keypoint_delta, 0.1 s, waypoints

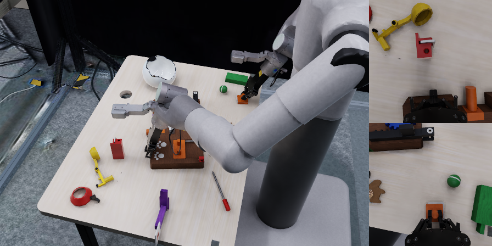R 229 954 1059, -47 88 3, 4 -1 100, 14. L -122 958 796, -34 94 0, 0 0 100, 0. Camera 984, 0 72 69, 100 0 0

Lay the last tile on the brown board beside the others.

R499500500499500513498500486 L499500499501499506500499497
